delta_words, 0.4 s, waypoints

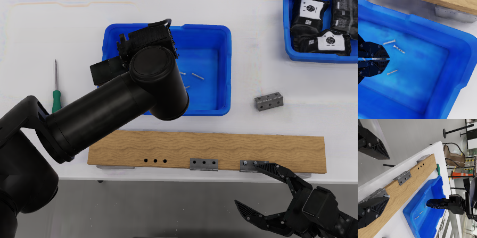R 100 756 87, -73 50 47, 54 0 84, 80. L -77 805 350, 6 99 13, -30 -11 95, 3. Camera 854, -5 95 30, 100 5 0

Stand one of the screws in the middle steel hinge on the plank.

R right 0 close 1 L right 8 up 34 near 19 tipaway 17 cw 16 tipleft 4 close 3
